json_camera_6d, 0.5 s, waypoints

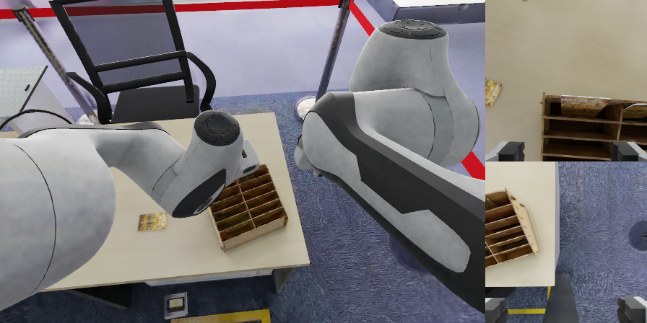R 201 16 516, 3 59 80, 100 -9 3, 78. L -65 59 639, -10 39 91, 90 -36 25, 61. Camera 739, -1 -59 -81
{"right": {"position": [0.201, 0.016, 0.516], "rotation": [-0.091, -0.800, 0.593, 0.995, -0.091, 0.030], "gripper": 0.078}, "left": {"position": [-0.065, 0.059, 0.639], "rotation": [-0.429, -0.845, 0.319, 0.898, -0.361, 0.251], "gripper": 0.061}}

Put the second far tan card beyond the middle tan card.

{"right": {"position": [0.201, 0.016, 0.516], "rotation": [-0.091, -0.800, 0.593, 0.995, -0.091, 0.030], "gripper": 0.078}, "left": {"position": [-0.052, 0.054, 0.645], "rotation": [-0.368, -0.871, 0.324, 0.926, -0.312, 0.212], "gripper": 0.062}}
